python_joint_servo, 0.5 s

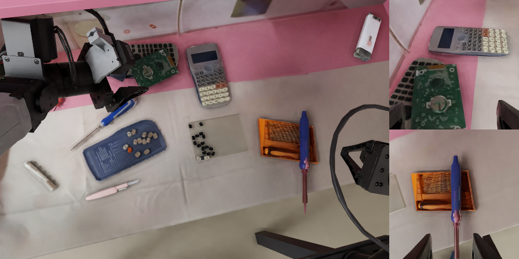R joints 16 53 53 -63 9 35, 215 -278 172, 47 -3 -88, -33 -93 -15, 34. L joints -15 125 84 -8 50 46, 466 54 83, 22 -85 -48, -98 -20 -9, 76. Camera 203 42 582, 24 -16 -96, -21 -97 10
right.servo_j([0.271, 0.930, 0.933, -1.103, 0.149, 0.607])
right.gripper.move(0.034)
left.servo_j([-0.259, 2.173, 1.470, -0.141, 0.869, 0.807])
left.gripper.move(0.076)

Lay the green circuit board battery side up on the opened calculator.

right.servo_j([0.271, 0.932, 0.934, -1.104, 0.150, 0.607])
right.gripper.move(0.035)
left.servo_j([-0.324, 2.196, 1.484, -0.026, 0.706, 0.682])
left.gripper.move(0.087)
